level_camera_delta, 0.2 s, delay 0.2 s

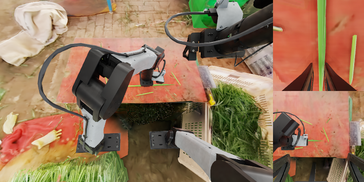R 214 249 236, -2 88 48, 100 -2 7, 98. L 61 542 263, 1 100 1, 5 1 -100, 21. Camera 562, 2 93 37, 100 -2 0

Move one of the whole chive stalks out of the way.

L494509493498499502499
